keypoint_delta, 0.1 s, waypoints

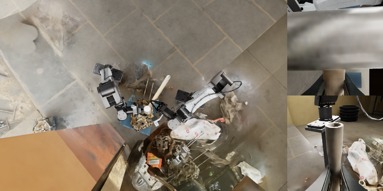R 20 1140 49, 99 11 9, 9 0 -100, 15. L 50 992 81, -81 11 57, -4 -99 13, 22. Camera 1542, 0 99 12, 100 0 0

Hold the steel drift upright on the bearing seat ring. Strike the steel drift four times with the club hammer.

R503513496503500483499500514 L507518502506517506505475514
